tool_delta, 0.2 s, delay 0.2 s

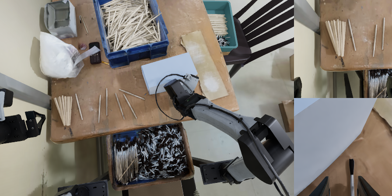R 177 733 263, 22 77 60, 93 2 -37, 32. L -362 465 74, -6 89 44, 99 -1 15, 98. Camera 760, 0 96 29, 100 0 0

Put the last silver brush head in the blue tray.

R486510506497498498501 L500500500500500500500
